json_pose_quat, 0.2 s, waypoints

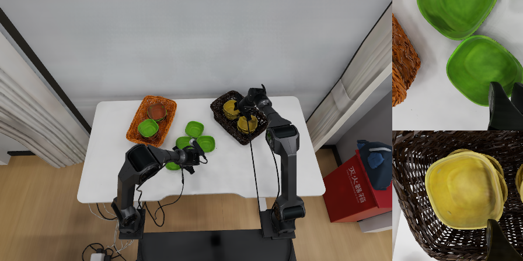R 512 -175 132, 25 21 -95, -86 -40 -31, 27. L 259 113 90, 31 27 -91, -70 -58 -41, 15. Camera -188 31 1152, 50 1 -87, 0 -100 -1
{"right": {"position": [0.512, -0.175, 0.132], "rotation": [0.156, -0.834, 0.527, -0.050], "gripper": 0.027}, "left": {"position": [0.259, 0.113, 0.090], "rotation": [0.192, -0.885, 0.416, -0.084], "gripper": 0.015}}

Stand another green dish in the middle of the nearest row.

{"left": {"position": [0.292, 0.166, 0.125], "rotation": [0.190, -0.853, 0.476, -0.095], "gripper": 0.017}}
